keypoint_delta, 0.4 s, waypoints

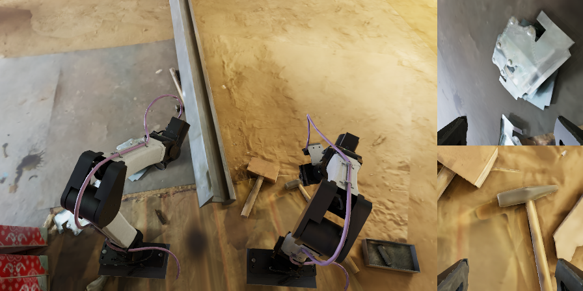R 310 822 389, -8 95 31, 98 3 17, 57. L -232 811 497, -48 71 51, 64 68 -35, 56. Camera 1023, 0 85 53, 100 0 0

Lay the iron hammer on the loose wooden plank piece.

R535598515504500489472497508 L538632538426428542493415527
